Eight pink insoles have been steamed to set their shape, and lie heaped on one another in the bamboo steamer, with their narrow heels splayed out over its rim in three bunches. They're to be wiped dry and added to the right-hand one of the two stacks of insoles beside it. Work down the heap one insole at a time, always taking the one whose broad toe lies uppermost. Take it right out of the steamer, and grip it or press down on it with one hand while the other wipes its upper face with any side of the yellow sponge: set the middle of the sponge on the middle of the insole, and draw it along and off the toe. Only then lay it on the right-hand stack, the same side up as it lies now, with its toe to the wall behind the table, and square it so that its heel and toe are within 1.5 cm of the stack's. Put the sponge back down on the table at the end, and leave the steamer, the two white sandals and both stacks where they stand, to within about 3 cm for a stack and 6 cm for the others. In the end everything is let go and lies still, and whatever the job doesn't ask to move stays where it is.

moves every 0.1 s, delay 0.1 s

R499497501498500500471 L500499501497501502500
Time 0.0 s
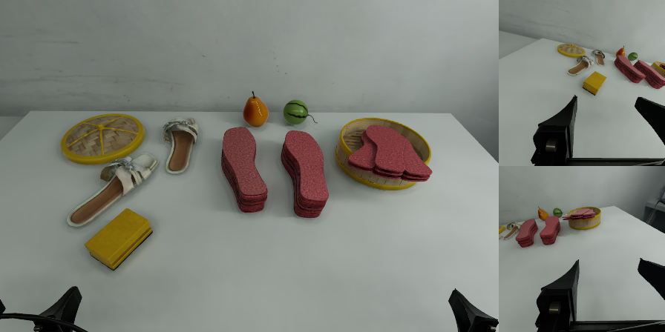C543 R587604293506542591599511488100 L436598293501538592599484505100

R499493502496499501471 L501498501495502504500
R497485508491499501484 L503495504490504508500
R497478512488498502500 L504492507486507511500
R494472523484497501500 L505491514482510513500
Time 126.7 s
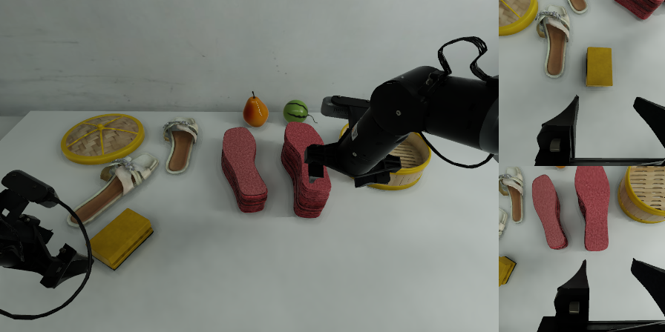C543 R541594343492593537599510496076 L432607316526587542586499449095

done
